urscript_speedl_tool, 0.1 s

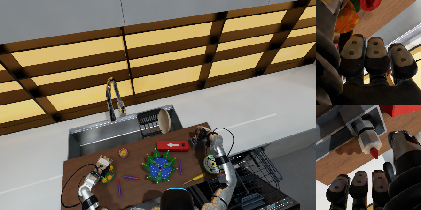R 229 906 485, -59 81 -4, -8 -11 -99, 37, tips 11 -82 146, 9 -130 144, 12 -90 92, 28 -90 92, 44 -95 87. L -309 972 325, -23 96 13, 40 -3 92, 26, tips -7 94 135, -9 132 134, 0 97 84, 14 99 85, 28 102 82. Camera 1038, -1 78 63, 100 1 0

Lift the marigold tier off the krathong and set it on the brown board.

speedl(in_tool([0.000, 0.000, 0.000, 0.00, 0.00, 0.00]), a=5) # right
rq_move(139) # right
set_thumb([0.000, 0.000, 0.000]) # right
set_index([0.000, 0.000, 0.000]) # right
set_middle([0.000, 0.000, 0.000]) # right
set_ring([0.000, 0.000, 0.000]) # right
set_little([0.000, 0.000, 0.000]) # right
speedl(in_tool([-0.003, 0.002, 0.007, 0.00, 0.00, 0.00]), a=5) # left
rq_move(220) # left
set_thumb([0.000, 0.000, 0.000]) # left
set_index([0.000, 0.000, 0.000]) # left
set_middle([0.000, 0.000, 0.000]) # left
set_ring([0.000, 0.000, 0.000]) # left
set_little([0.000, 0.000, 0.000]) # left
